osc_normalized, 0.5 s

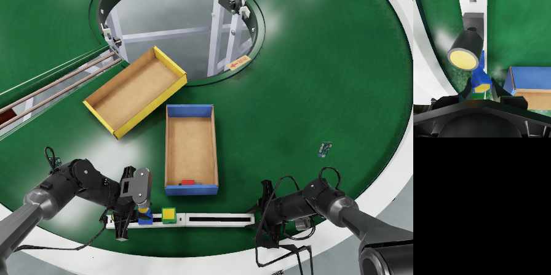R 217 -158 18, 1 55 -84, 100 -1 1, 30. L 227 100 77, -5 -53 -85, 100 -2 -4, 28. Camera -2 2 850, 48 -6 -88, -2 -100 5

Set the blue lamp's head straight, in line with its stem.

[0.000, 0.000, 0.000, 0.000, 0.000, 0.000, 1.00, -0.029, 0.001, -0.012, 0.013, -0.399, -0.001, 1.00]
